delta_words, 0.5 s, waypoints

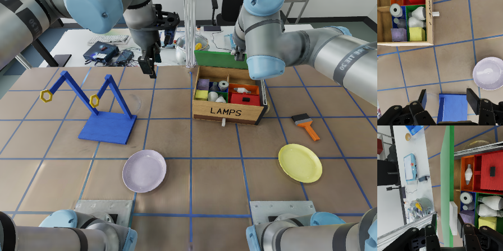R 180 368 594, 10 76 64, -12 65 -75, 36. L -121 363 477, 2 99 12, -15 13 -98, 70. Camera 750, -2 83 55, 100 2 0

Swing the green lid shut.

R left 4 down 28 near 28 tipaway 2 tipright 1 close 1 L away 1 tipaway 0 close 1
